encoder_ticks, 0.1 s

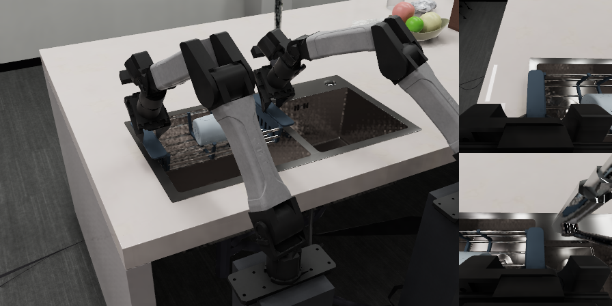R joints 24 142 121 -32 15 19, 551 -38 37, 63 0 -78, 0 -100 0, 43. L joints 11 127 96 -20 6 8, 532 334 44, 63 0 -78, 1 -100 1, 39. Camera -549 622 723, 75 -36 -55, -43 -90 0
2323,3668,3420,1689,2218,2262,43,2170,3498,3139,1823,2121,2135,39

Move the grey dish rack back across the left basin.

2323,3688,3414,1696,2219,2269,36,2168,3528,3130,1848,2125,2139,33
